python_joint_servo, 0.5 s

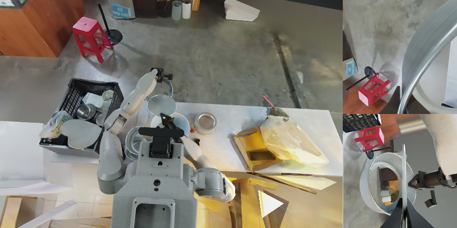R joints 1 -28 36 131 61 -15 22, 461 38 363, 80 60 -5, 16 -12 98, 3. L joints 54 20 -44 -78 -54 29 78, 796 80 355, 56 -4 -83, -82 10 -56, 4. Camera -128 -48 1467, 47 2 -88, 5 -100 1
right.servo_j([0.020, -0.484, 0.629, 2.291, 1.066, -0.269, 0.390])
right.gripper.move(0.003)
left.servo_j([0.950, 0.357, -0.764, -1.360, -0.939, 0.498, 1.359])
left.gripper.move(0.004)

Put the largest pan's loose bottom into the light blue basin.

right.servo_j([0.083, -0.659, 0.496, 2.308, 0.857, -0.037, 0.389])
right.gripper.move(0.000)
left.servo_j([0.974, 0.431, -0.752, -1.270, -0.836, 0.234, 1.419])
left.gripper.move(0.000)
